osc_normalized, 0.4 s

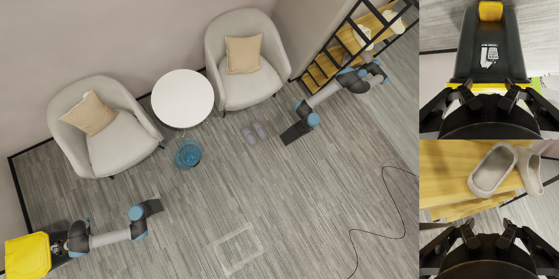R 242 -1549 -69, 31 -47 -83, -36 -86 36, 73. L 62 1660 -184, 18 89 -41, -98 19 0, 81. Camera -149 265 1869, 22 -11 -97, -46 -89 0

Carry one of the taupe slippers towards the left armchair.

[0.186, -0.009, 0.225, 0.205, -0.331, -0.069, -0.71, 0.000, 0.000, 0.000, 0.000, 0.000, 0.000, -0.89]
